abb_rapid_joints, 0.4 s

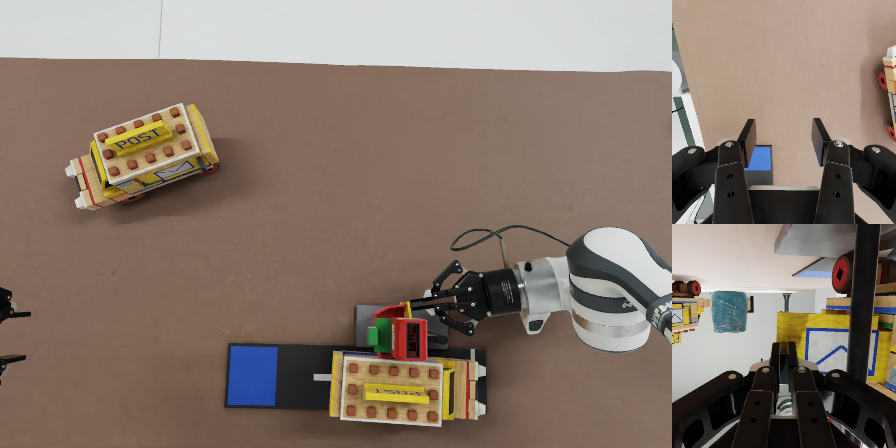R joints -27 14 28 -136 72 103 33, 428 -151 113, -16 95 -25, -99 -16 -1, 9. L joints 7 -31 -8 -132 -5 102 -85, 393 410 291, 0 0 -100, 100 -2 0, 52. Camera 450 10 878, 15 -2 -99, 0 -100 2
T_ROB_R: MoveAbsJ [-27.0,13.5,28.3,-135.9,72.2,103.0,33.2], vmax, fine, tool0;
T_ROB_R: g_MoveTo 8.8;
T_ROB_L: MoveAbsJ [6.9,-31.4,-8.0,-131.9,-4.6,101.5,-84.5], vmax, fine, tool0;
T_ROB_L: g_MoveTo 52.0;

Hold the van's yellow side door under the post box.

T_ROB_R: MoveAbsJ [-28.8,5.8,27.8,-145.2,82.4,104.8,30.3], vmax, fine, tool0;
T_ROB_R: g_MoveTo 0.1;
T_ROB_L: g_MoveTo 51.9;
